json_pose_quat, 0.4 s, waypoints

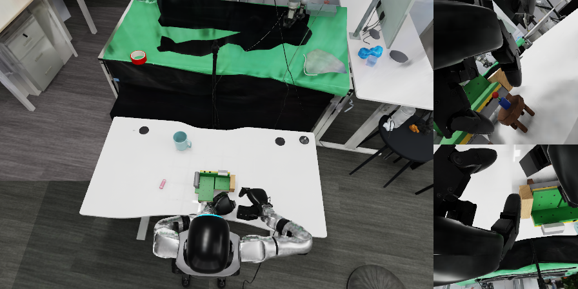R 242 -135 115, 0 49 -87, 90 38 21, 47, tips -11 55 133, -11 113 131, -48 45 63. L 252 -45 45, 58 10 -81, -20 98 -3, 57, tips 3 -53 133, 2 -118 133, -40 -46 63. Camera -133 -16 1255, 51 1 -86, 5 -100 2
{"right": {"position": [0.242, -0.135, 0.115], "rotation": [0.136, -0.516, -0.819, -0.213], "gripper": 0.047, "thumb": [-0.011, 0.055, 0.133], "index": [-0.011, 0.113, 0.131], "middle": [-0.048, 0.045, 0.063]}, "left": {"position": [0.252, -0.045, 0.045], "rotation": [0.311, -0.100, 0.945, 0.019], "gripper": 0.057, "thumb": [0.003, -0.053, 0.133], "index": [0.002, -0.118, 0.133], "middle": [-0.040, -0.046, 0.063]}}

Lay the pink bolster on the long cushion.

{"right": {"position": [0.242, -0.135, 0.114], "rotation": [0.137, -0.516, -0.819, -0.212], "gripper": 0.053, "thumb": [-0.011, 0.056, 0.133]}, "left": {"position": [0.248, 0.002, 0.105], "rotation": [0.306, -0.179, 0.935, 0.032], "gripper": 0.065, "index": [0.002, -0.119, 0.133]}}
